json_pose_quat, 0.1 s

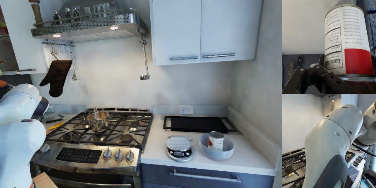R 43 895 119, -19 74 -65, -97 -26 -1, 77. Camera -2 -563 566, 75 61 -25, 61 -79 -7
{"arm": {"position": [0.043, 0.895, 0.119], "rotation": [0.259, -0.721, 0.550, 0.331], "gripper": 0.077}}

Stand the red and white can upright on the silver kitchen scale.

{"arm": {"position": [0.082, 0.854, 0.158], "rotation": [0.257, -0.712, 0.567, 0.324], "gripper": 0.037}}
